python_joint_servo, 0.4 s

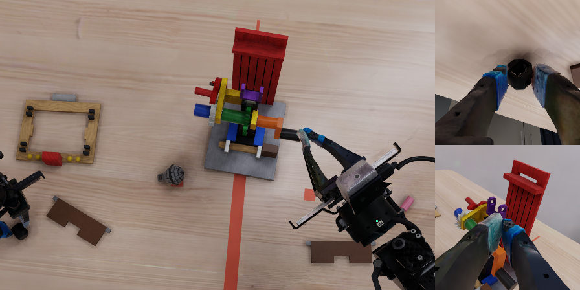R joints 9 46 -52 82 29 -1 40, 313 -82 210, 75 66 5, 64 -75 17, 0. L joints -20 -39 14 41 -55 14 75, 194 338 16, -19 -15 -97, 63 -78 0, 20. Camera 45 9 909, 33 3 -94, 9 -100 0
right.servo_j([0.151, 0.810, -0.906, 1.428, 0.504, -0.010, 0.690])
right.gripper.move(0.000)
left.servo_j([-0.348, -0.686, 0.252, 0.708, -0.963, 0.237, 1.314])
left.gripper.move(0.020)

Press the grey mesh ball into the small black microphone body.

left.servo_j([-0.265, -0.732, 0.219, 0.888, -0.985, 0.290, 1.363])
left.gripper.move(0.000)
